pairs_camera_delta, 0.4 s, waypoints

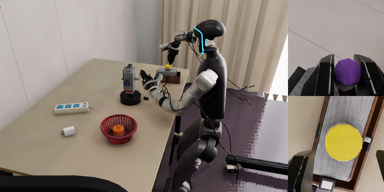R 168 -225 1582, -25 84 47, -8 -51 86, 53. L -11 -135 1376, -44 -77 47, 9 48 87, 17. Camera 756, 0 -86 -51

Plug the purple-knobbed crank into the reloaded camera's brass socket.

R: position x=+1 y=+0 z=+0 rotation rx=+0.2 ry=-0.1 rz=-0.6 grip=+1 | L: position x=-1 y=+31 z=+17 rotation rx=-0.8 ry=-0.3 rz=-0.1 grip=-17
